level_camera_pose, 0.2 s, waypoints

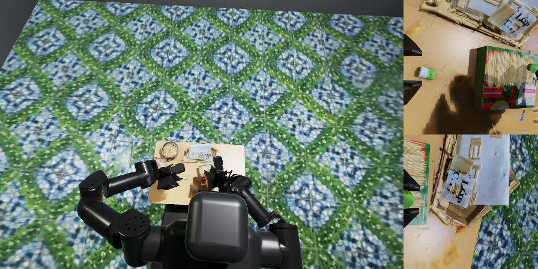R 104 1235 298, -12 79 60, 98 0 20, 18. L -113 1257 248, 48 87 12, 24 0 -97, 30. Camera 1335, 2 92 39, 100 -2 0
R526809324488579560598500520018 L472814312548587512524500403030

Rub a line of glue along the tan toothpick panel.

R526810324488579560598500520000 L472814312548587512524500403032
